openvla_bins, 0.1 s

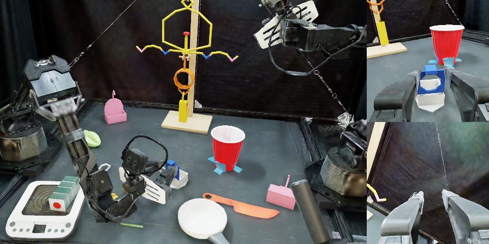R 235 -271 903, -12 -47 88, 86 -49 -15, 25. L -38 117 915, 61 -43 66, 79 32 -52, 32. Camera 618, 4 -88 -47

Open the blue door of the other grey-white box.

128 128 128 128 128 128 103 125 130 125 128 128 127 133
